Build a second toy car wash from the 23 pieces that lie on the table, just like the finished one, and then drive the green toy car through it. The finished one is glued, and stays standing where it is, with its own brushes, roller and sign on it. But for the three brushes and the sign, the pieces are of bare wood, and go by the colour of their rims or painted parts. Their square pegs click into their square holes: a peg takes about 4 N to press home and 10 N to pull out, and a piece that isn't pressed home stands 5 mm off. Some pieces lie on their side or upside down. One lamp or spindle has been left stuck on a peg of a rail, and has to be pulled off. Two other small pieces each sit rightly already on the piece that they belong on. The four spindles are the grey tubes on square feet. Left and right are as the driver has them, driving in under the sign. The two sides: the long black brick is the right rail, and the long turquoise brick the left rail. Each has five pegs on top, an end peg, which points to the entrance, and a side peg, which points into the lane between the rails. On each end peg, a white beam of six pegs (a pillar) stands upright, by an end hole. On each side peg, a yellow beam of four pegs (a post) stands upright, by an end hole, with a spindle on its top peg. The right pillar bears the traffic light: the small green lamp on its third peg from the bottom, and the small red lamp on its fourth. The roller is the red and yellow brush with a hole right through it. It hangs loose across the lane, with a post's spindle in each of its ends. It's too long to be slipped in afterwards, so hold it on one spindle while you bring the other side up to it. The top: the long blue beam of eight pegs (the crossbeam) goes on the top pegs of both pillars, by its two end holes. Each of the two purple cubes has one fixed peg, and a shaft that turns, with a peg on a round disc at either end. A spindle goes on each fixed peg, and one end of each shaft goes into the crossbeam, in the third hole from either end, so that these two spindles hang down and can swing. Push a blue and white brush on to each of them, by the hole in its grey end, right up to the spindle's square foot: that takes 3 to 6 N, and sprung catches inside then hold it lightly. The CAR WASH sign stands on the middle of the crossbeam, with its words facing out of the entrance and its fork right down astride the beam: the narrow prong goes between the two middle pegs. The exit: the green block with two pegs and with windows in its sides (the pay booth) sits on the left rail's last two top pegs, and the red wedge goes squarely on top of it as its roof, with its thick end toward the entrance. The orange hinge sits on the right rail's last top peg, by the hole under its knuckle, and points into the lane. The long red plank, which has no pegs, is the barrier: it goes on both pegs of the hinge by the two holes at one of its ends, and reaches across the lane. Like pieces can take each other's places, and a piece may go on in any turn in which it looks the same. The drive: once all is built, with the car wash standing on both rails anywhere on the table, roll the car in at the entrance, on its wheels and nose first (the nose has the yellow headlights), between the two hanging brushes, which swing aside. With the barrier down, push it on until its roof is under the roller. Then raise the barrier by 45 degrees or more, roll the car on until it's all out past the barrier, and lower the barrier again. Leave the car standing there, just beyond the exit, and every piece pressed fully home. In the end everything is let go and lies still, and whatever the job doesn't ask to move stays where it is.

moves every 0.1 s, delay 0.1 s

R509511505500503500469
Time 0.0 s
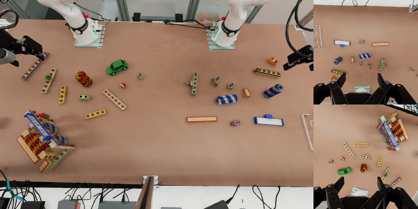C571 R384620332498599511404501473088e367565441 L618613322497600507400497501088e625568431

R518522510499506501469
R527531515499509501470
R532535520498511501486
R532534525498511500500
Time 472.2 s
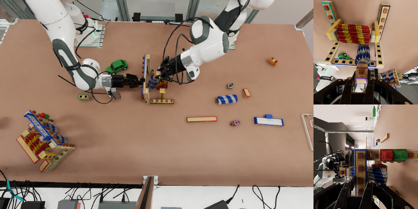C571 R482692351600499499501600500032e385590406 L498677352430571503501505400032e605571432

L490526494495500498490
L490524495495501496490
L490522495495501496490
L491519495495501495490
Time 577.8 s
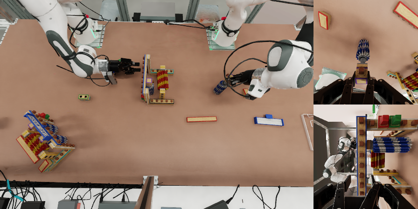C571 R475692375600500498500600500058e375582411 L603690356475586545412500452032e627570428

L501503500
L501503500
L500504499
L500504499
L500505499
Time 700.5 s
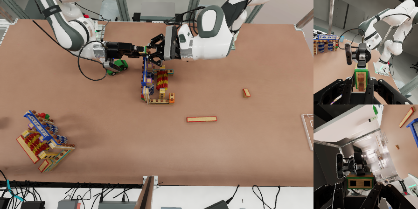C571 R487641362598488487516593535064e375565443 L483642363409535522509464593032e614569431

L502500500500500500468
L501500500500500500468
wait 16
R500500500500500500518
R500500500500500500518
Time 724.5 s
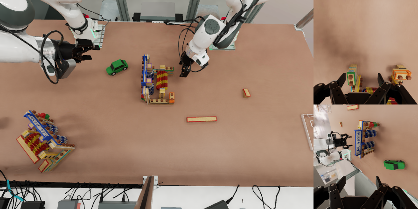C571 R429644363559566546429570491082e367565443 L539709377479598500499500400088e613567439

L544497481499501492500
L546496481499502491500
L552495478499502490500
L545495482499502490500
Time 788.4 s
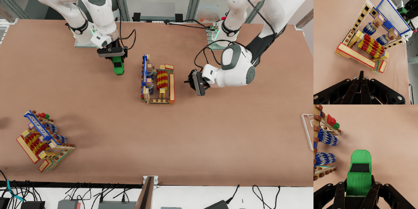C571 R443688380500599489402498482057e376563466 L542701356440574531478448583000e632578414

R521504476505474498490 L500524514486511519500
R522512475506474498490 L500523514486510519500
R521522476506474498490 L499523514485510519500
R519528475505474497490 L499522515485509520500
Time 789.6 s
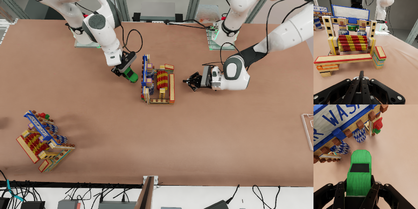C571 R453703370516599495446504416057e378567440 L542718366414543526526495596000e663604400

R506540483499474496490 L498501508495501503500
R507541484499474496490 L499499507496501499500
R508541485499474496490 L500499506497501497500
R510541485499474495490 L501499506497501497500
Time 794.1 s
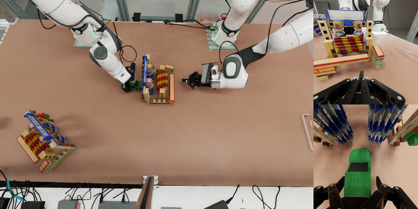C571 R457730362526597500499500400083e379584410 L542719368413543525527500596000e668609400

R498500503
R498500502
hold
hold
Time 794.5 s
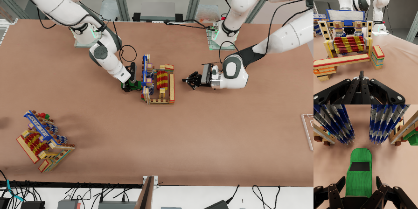C571 R457730363526597500499500400083e379583411 L542719368413542525527500596000e668609400

hold
hold
hold
R497487500
R494474500
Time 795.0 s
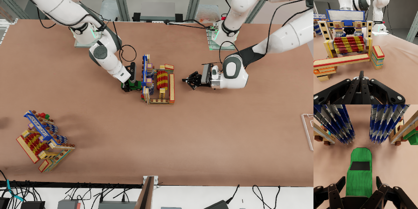C571 R457730363526597500499500400083e378582412 L542719368413542525527500596000e668609400

R486457500500500497500
R478445500499500494500
R464461500499500490500
R453483501498500488500
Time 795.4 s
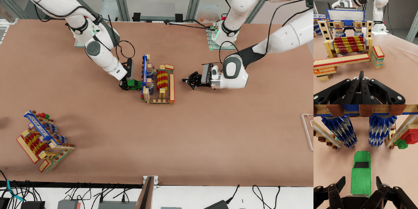C571 R454717363533594501499501400083e370577417 L542719368413542525527500596000e668609400

R452503501499500487500
R458515500499501485500
R471517498499501483500
R484515496500502481500
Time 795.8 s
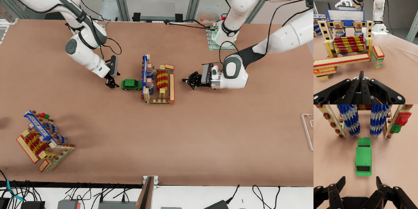C571 R434719364540592500501500400083e355576419 L542719368413542525527500596000e668609400

R498509494500502483500
R505509492500502485460
R509508491499501487460
R510509492498501489460
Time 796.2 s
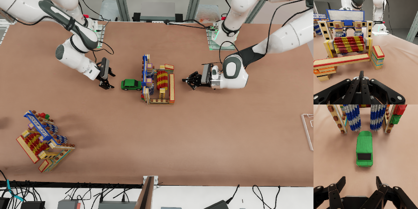C571 R430723365550587501500502400066e342582414 L542719368413542525527500596000e668609400

R508509492498501491460
R507508492498501492460
R507507492499501494460
R508508492499501495472
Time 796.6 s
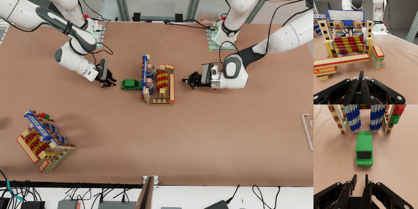C571 R429726365554584501500501400011e337587411 L542719368413542525527500596000e668609400

R509509492498501496489
R509510491498500496500
R510509491498500496500
R512508491498500496500
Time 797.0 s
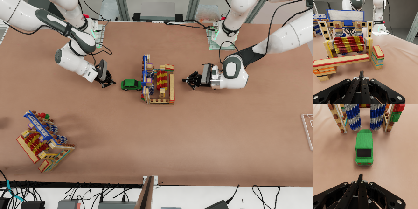C571 R428728365555584501500501400000e336588410 L542719368413542525527499596000e668609400

R512505490498501496500
R513504490498501497500
R512503490499501497500
R512503490499501497500
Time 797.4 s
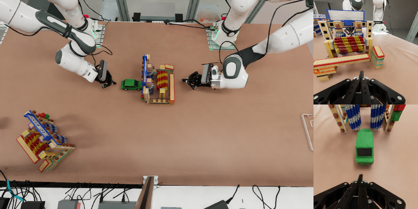C571 R429729365555583500500500400000e335591409 L542719368413542525527500596000e667609400

R511503491
R509502493
R505501496
R502499498
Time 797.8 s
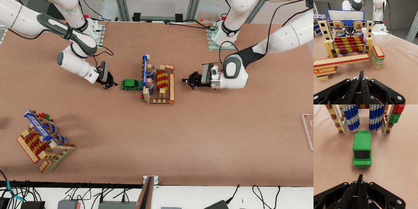C571 R432730363558582500499500400000e334593407 L542719368413542525527500596000e667609400

hold
R498498500
R497498501
R497498501
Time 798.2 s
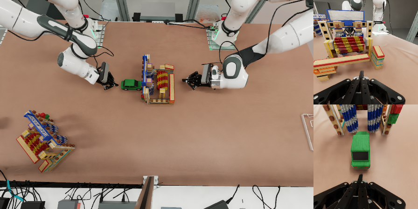C571 R432730363558581500498501400000e334594406 L542719368413542525527500596000e667609400

R497498501
R497498501
R497498501
R497498501
R497498501
R497499501
R498499502
R498499502
R499500503
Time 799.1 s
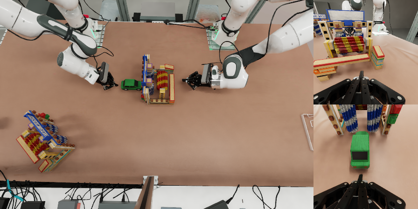C571 R432729362558582499498500400000e334593406 L542719368413542525527500596000e667609400

R499500504
R499501504
R499501503
hold
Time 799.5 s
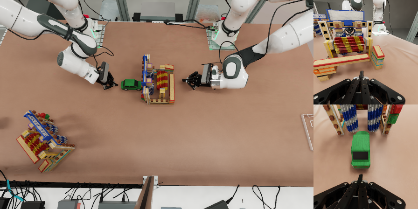C571 R432729363557582499499500400000e334593407 L542719368413542525527500596000e667609400

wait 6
R506499500
R511499500
R515499500
R518499499
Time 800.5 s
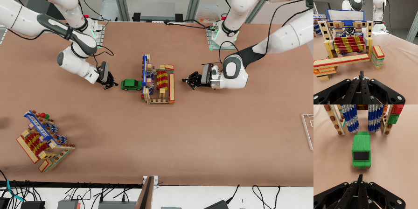C571 R432729363558582500499501400000e335593407 L542719368413542525527500596000e667609400

R522500499499500499500
R524501496
R529501494499500496500
R533502492499501494500
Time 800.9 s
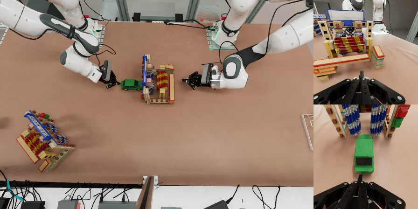C571 R437728365558582501501501400000e337593405 L542719368413542525527500596000e667609400

R537503491499502491500
R541504491499502488500
R544506492500502487500
R545507492500502486500
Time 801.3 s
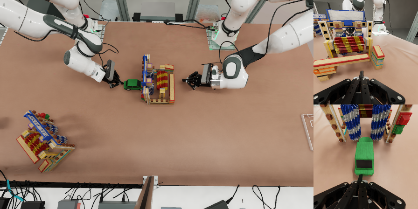C571 R444727365562579500500500400000e337597402 L542719368413542525527500596000e667609400

R545507491500501486500
R545507492500501486500
R545507492499501486500
R545508492499501486500
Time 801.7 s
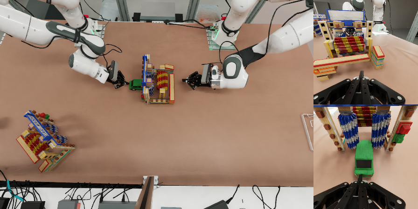C571 R453727364569572500500501400000e335606397 L542719368413542525527500596000e667609400

R544508493499501486500
R544509494499501486500
R544509494499501486500
R543510495499501487500
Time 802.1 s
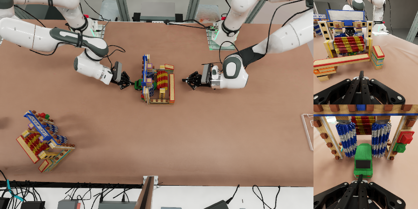C571 R462727364576565500500500400000e334616393 L542719368413542525527500596000e667609400

R543510495500501487500
R543511496500501487500
R543511496500502487500
R543512497499502487500
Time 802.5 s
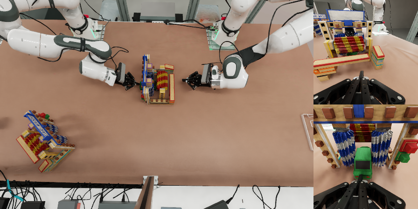C571 R471727363582557501501500400000e334627389 L542719368413542525527500596000e667609400

R539513498500502490500
R535513499500502493500
R531513499500502495500
R528513500499501497500
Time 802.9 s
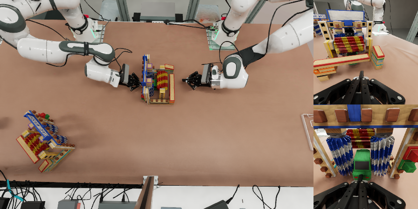C571 R479727362586551500500501400000e335635387 L542719368413542525527500596000e667609400

R522513501
R520513501
R518514501
R518514502
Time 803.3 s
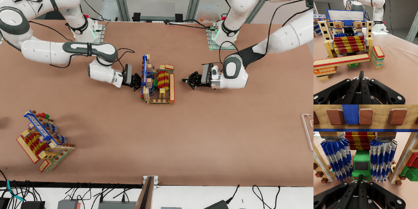C571 R483726362586551501501499400000e338637386 L542719368413542525527500596000e667609400

R519514502
R520515503
R521515503501503499500
R518515503502503499500
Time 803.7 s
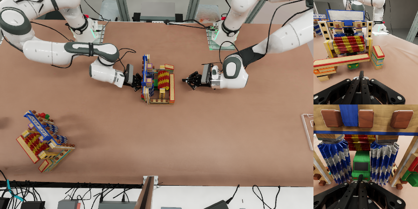C571 R485726362586551500502498400000e340637385 L542719368413542525527500596000e667609400

R515515503502503499500
R512516503503503499500
R510516503503503499500
R509516503503503499500
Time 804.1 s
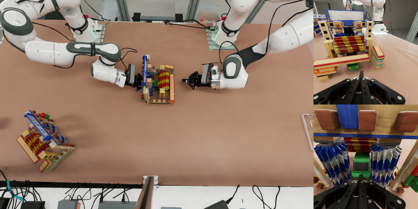C571 R487726362586551500501498400000e342638385 L542719368413542525527500596000e667609400

R509516503503502499500
R508515504502502499500
R506514503
R504509502
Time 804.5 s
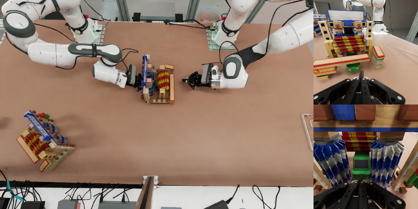C571 R489729362587550499499500400000e343640384 L542719368413542525527500596000e667609400

R501504500
R498499499
R497497499
R497496500
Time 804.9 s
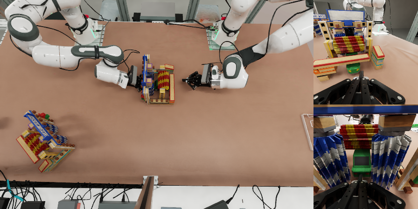C571 R490731362587550499499500400000e344643384 L542719368413542525527500596000e667609400

R497496501
R497496501
R497496501
R496497501
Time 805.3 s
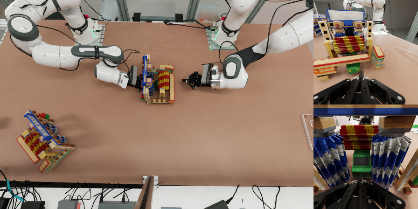C571 R490730362587550499499500400000e344643384 L542719368413542525527500596000e667609400

R496498501
R496498502
R497499503
R498499504
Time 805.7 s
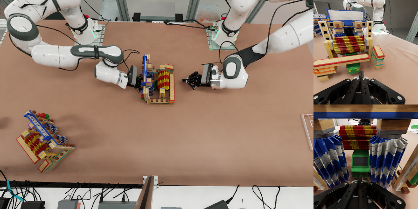C571 R489730362587550498499499400000e344642384 L542719368413542525527500596000e667609400

R498499504
R499500503
hold
hold
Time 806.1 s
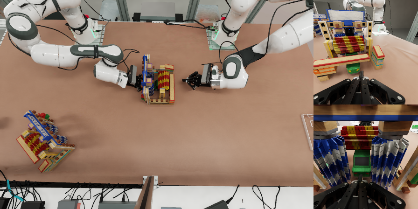C571 R489730363587550499499499400000e343642384 L542719368413542525527500596000e667609400

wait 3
R486499500 L490505503
R472498500 L481510506
R459497500 L475512507
R451496502 L473514506
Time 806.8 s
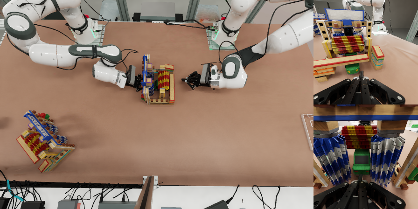C571 R484730362587550499498501400000e339641386 L539720370414543526528499596000e666610399

R447494503 L479510503
R448492504 L486507499
R464493505 L493504496500498502500
R469485505498498500519 L497502495500497502500
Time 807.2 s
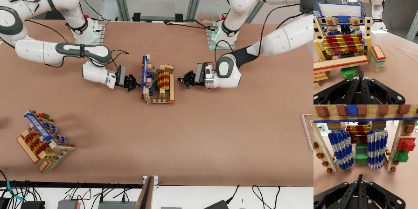C571 R469728362587550499498502400000e326638391 L534722371414543526529499596000e664612396

R472478504497498500519 L497501495
R473472502497498500519 L497501496
R479476501497499500506 L497500497
R480477500497499501540 L497499498
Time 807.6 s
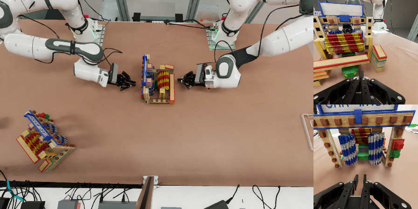C571 R461723363587549500499503400019e318633397 L534723371413543525527499596000e664613395

R483479500497499501540 L498498499
R486480499497499501540 L499498499
R487481498498500500527 L500497499
R489483497498500500514 L500497500
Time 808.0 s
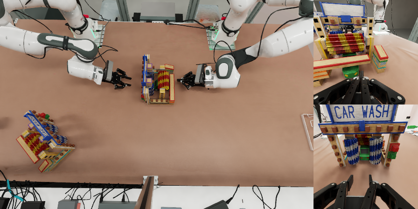C571 R456718364587550500499501400059e313629401 L534723370412542524526499596000e665615395

R491485496 L500498500
R492486496
R493486495
R494486495 L501501502
